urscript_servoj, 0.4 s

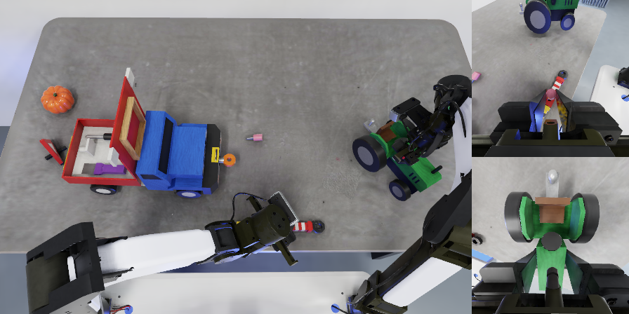R joints -20 106 91 -72 -2 -51, 330 -425 110, 0 1 -100, 49 -87 -1, 46. L joints -71 103 60 -2 -8 -6, 180 -132 77, 34 -61 -72, -87 -49 0, 18. Camera 9 -5 835, 41 -1 -91, -1 -100 1
servoj([-0.3572, 1.8505, 1.5811, -1.2632, -0.0365, -0.8817]) # right
rq_move(122) # right
servoj([-1.2425, 1.8001, 1.0543, -0.0394, -0.1477, -0.1015]) # left
rq_move(204) # left

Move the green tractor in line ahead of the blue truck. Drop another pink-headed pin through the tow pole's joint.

servoj([-0.2877, 1.8234, 1.5384, -1.2687, -0.0362, -1.1378]) # right
rq_move(255) # right
servoj([-1.2411, 1.8006, 1.0465, -0.0328, -0.1565, -0.1087]) # left
rq_move(255) # left
